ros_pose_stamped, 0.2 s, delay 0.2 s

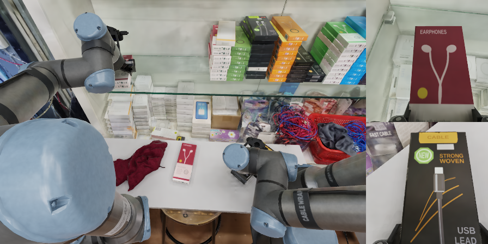R 294 -251 23, 36 -38 -85, -72 -69 0, 88. L 549 281 302, 54 7 -84, 13 -99 0, 65. Camera -119 -6 773, 66 4 -75, 4 -100 -2
right_pose: {position: {x: 0.2942, y: -0.2508, z: 0.0234}, orientation: {x: 0.884, y: -0.380, z: 0.250, w: 0.107}}
right_gripper: {position: 0.0876}
left_pose: {position: {x: 0.5487, y: 0.2810, z: 0.3016}, orientation: {x: -0.957, y: -0.065, z: -0.283, w: 0.018}}
left_gripper: {position: 0.0654}

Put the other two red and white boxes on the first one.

right_pose: {position: {x: 0.2941, y: -0.2509, z: 0.0231}, orientation: {x: 0.884, y: -0.380, z: 0.250, w: 0.106}}
left_pose: {position: {x: 0.5360, y: 0.2694, z: 0.3052}, orientation: {x: -0.957, y: -0.063, z: -0.283, w: 0.018}}
left_gripper: {position: 0.0256}
